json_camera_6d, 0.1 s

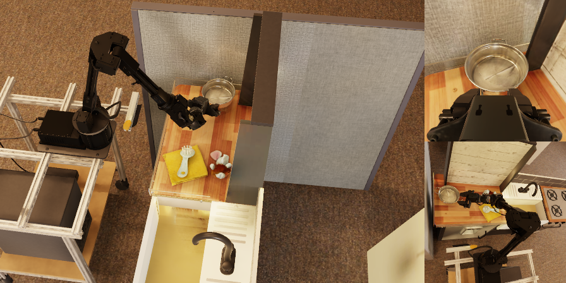R -11 -102 1470, 37 -29 88, 90 36 -26, 36. Camera 1209, 0 -57 -82
{"arm": {"position": [-0.011, -0.102, 1.470], "rotation": [0.244, -0.888, -0.389, 0.896, 0.359, -0.259], "gripper": 0.036}}

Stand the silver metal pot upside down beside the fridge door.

{"arm": {"position": [-0.012, -0.105, 1.469], "rotation": [0.236, -0.886, -0.399, 0.899, 0.355, -0.256], "gripper": 0.000}}
